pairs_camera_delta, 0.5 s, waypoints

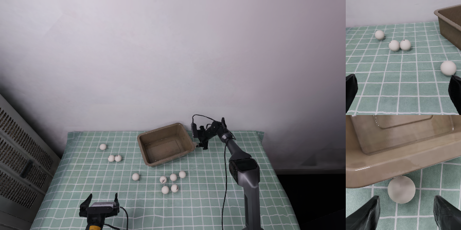R 151 162 1054, -36 45 82, -8 -89 46, 55. L -302 358 744, -9 -45 89, 99 5 13, 100. Camera 950, 2 -68 -73

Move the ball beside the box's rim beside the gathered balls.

R: position x=-13 y=+29 z=+37 rotation rx=+0.3 ry=+0.0 rz=-0.2 grip=+1 | L: position x=+0 y=+0 z=+0
